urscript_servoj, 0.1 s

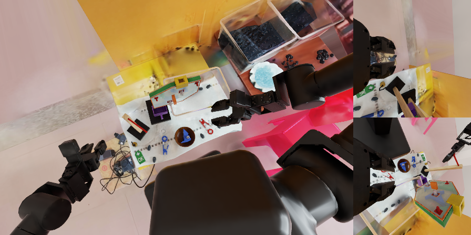R joints 26 -132 30 -140 -66 -19 -7, 271 -217 184, 32 54 -78, 87 -50 1, 34. L joints -3 89 -36 -129 89 15 30, 398 308 131, 63 -13 -77, -21 -98 0, 27. Camera 158 26 900, 24 -13 -96, -45 -89 1
servoj([0.4532, -2.3086, 0.5248, -2.4501, -1.1499, -0.3336, -0.1213]) # right
rq_move(149) # right
servoj([-0.0589, 1.5523, -0.6276, -2.2455, 1.5579, 0.2582, 0.5259]) # left
rq_move(170) # left

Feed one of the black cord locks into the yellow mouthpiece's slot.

servoj([0.4799, -2.3087, 0.5039, -2.5241, -1.2814, -0.2593, -0.2249]) # right
rq_move(146) # right
rq_move(167) # left
